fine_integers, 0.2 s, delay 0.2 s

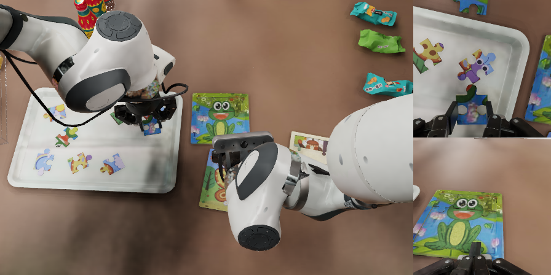R 393 -57 19, 78 9 -62, 11 -99 0, 0. L 413 150 58, 1 0 -100, 21 -98 0, 39. Camera 8 -14 861, 42 3 -91, 4 -100 -1
39307,-5654,1914,-27844,-1533,-13405,0,41308,14952,5769,31221,3330,80,3933

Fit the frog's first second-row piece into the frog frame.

38908,-5721,143,-28101,-1582,-13001,0,44204,7420,6114,29839,-9952,-40,16
